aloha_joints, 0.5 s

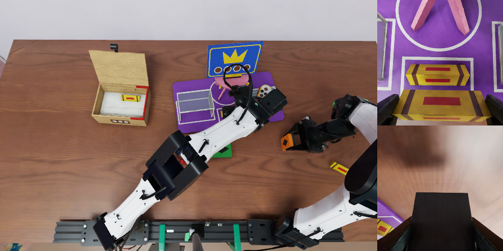R joints -27 111 69 -64 -26 58, 280 -312 64, -1 50 -86, -100 -2 0, 44. L joints -54 141 120 -52 -27 -58, 388 -137 72, 52 5 -85, 14 -99 2, 71. Camera 67 36 793, 35 -1 -94, 0 -100 1
[-0.941, 2.455, 2.098, -0.901, -0.464, -1.004, 0.75, -0.470, 1.944, 1.211, -1.119, -0.462, 1.007, 0.46]

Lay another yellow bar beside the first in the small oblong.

[-0.940, 2.489, 2.072, -0.880, -0.454, -1.007, 0.32, -0.470, 1.945, 1.211, -1.119, -0.462, 1.007, 0.00]
